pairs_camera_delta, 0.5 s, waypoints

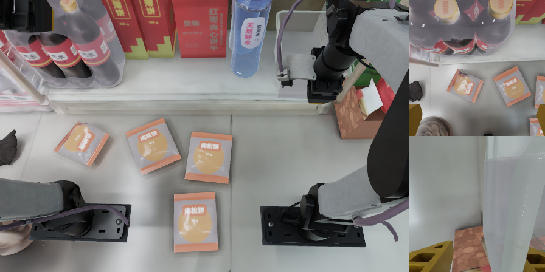R 250 -115 660, 4 23 97, 5 -97 22, 42. L -316 -189 479, 6 -3 100, 100 2 -5, 94. Camera 783, -3 -43 -90

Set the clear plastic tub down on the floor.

R: position x=+2 y=+4 z=-6 rotation rx=-5.3 ry=+0.1 rz=+0.7 grip=-1
